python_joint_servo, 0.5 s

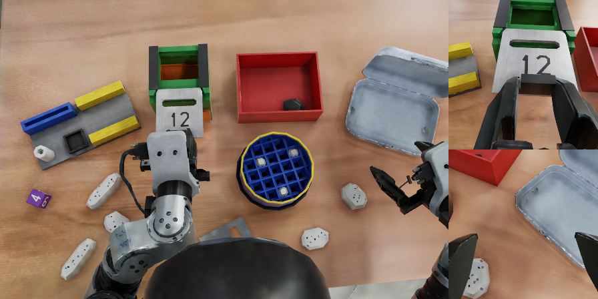R joints -7 -21 -42 -30 -15 51 82, 239 -270 92, 72 34 -60, 42 -91 -2, 82. L joints -22 19 -19 -47 -62 57 70, 288 80 112, 89 -1 -45, 0 -100 3, 26. Camera 113 16 689, 25 -1 -97, -4 -100 0
right.servo_j([-0.118, -0.372, -0.729, -0.519, -0.264, 0.882, 1.431])
right.gripper.move(0.082)
left.servo_j([-0.378, 0.340, -0.331, -0.826, -1.083, 0.996, 1.230])
left.gripper.move(0.026)

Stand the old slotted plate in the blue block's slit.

left.servo_j([-0.359, 0.334, -0.343, -0.850, -1.088, 1.001, 1.250])
left.gripper.move(0.000)
